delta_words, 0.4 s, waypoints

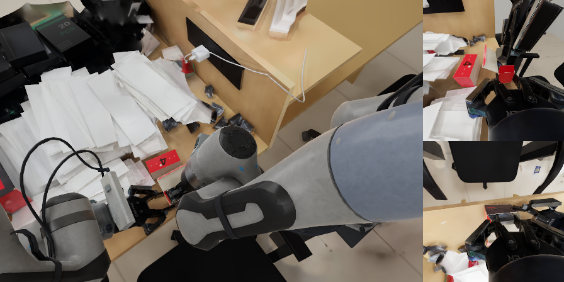R -76 744 239, -36 93 3, -77 -28 -58, 43. L -120 775 223, 76 50 42, 48 0 -87, 43. Camera 810, 1 88 47, 100 -1 0

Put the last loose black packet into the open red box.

R left 9 down 1 near 6 tipnear 1 tipleft 1 close 41 L right 0 open 1
